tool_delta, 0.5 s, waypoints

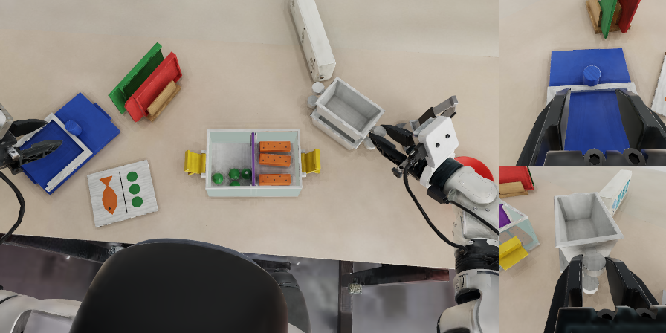R 211 614 250, -62 37 70, 75 0 66, 20. L -334 629 255, 60 59 55, 68 0 -73, 41. Camera 682, 0 95 30, 100 0 0

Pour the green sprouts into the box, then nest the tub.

R481498508501498501480 L500500500500500500501
